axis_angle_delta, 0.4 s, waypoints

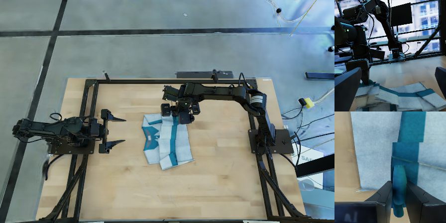R 120 -22 87, 0 19 -98, -14 97 19, 12. L -9 220 212, 0 -100 8, -98 -2 -17, 80. Camera -298 38 1049, 41 -1 -91, -1 -100 1

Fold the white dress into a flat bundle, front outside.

right position: 2.1 -7.0 8.3; rotation: 0.43 0.83 -0.36 21.9; gripper: 0.0
left position: 0.0 0.0 0.0
